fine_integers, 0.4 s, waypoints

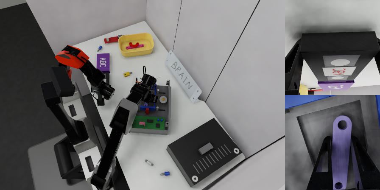R 413 -34 60, 30 31 -90, 72 -69 0, 21. L 195 168 19, 12 32 -94, -92 38 0, 80. Camera 107 -571 1157, 23 45 -86, 90 -45 0
41298,-3418,5968,-26735,-11348,-6107,2141,19491,16789,1870,-15820,23624,2825,7994

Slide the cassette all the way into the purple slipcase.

41293,-3415,5945,-26733,-11348,-6103,0,19945,17784,1873,-15859,23608,2780,3894
